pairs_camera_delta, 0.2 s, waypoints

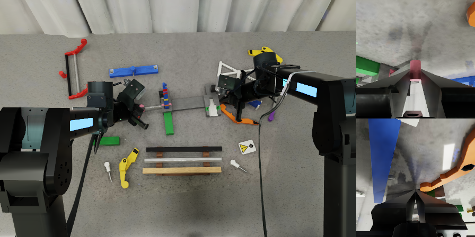R 148 -57 828, -60 19 78, -20 90 -38, 0. L -121 -33 800, 45 -15 88, -76 -58 29, 15. Camera 761, 0 -38 -93

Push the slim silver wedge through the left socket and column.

R: position x=-12 y=-1 z=-3 rotation rx=+0.7 ry=-1.0 rz=+0.9 | L: position x=+0 y=+0 z=+0 rotation rx=+0.3 ry=-0.4 rz=+0.3 grip=-15
